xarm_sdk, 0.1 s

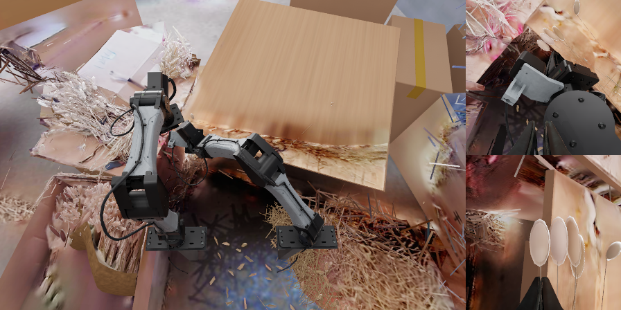R 420 210 509, 65 32 -69, 75 -14 65, 2. L 339 242 717, 37 1 -93, 39 -91 14, 8. Camera -177 44 1455, 47 -1 -88, -1 -100 1
right.set_servo_cartesian([419.8, 210.0, 508.9, 136.8, -19.4, 96.7])
right.set_gripper_position(15)
left.set_servo_cartesian([339.1, 242.1, 717.5, 171.3, -19.7, 26.2])
left.set_gripper_position(71)

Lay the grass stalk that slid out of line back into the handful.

right.set_servo_cartesian([418.5, 209.3, 515.0, 136.6, -19.7, 96.7])
right.set_gripper_position(0)
left.set_servo_cartesian([339.1, 242.1, 717.6, 171.3, -19.8, 26.2])
left.set_gripper_position(74)
